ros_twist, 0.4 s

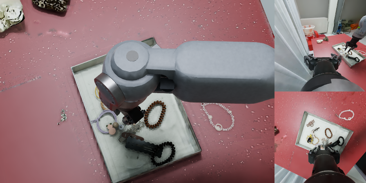R 364 36 52, 1 8 -100, -89 -46 -4, 21. L 300 345 213, 78 -21 -59, -27 -96 -2, 102. Camera 109 69 1021, 30 -8 -95, -26 -97 0

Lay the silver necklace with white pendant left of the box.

right_twist: {linear: {x: -0.002, y: -0.008, z: -0.004}, angular: {x: -0.01, y: 0.00, z: -0.06}}
right_gripper: {position: 0.021}
left_twist: {linear: {x: 0.000, y: 0.000, z: 0.000}, angular: {x: 0.00, y: 0.00, z: 0.00}}
left_gripper: {position: 0.102}
